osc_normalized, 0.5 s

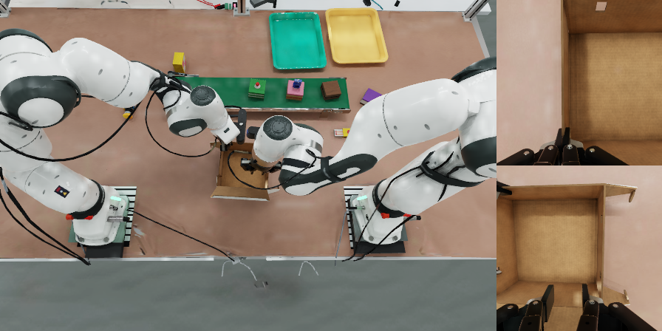R 90 -62 148, 1 10 -100, -7 -99 -10, 36. L 232 43 78, 1 -18 -98, -100 7 -2, 4. Camera -224 -12 1124, 33 -2 -95, -1 -100 1

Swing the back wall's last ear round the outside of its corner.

[-0.038, -0.121, 0.001, 0.040, -0.008, 0.552, -0.48, 0.000, 0.000, 0.000, 0.000, 0.000, 0.000, 1.00]
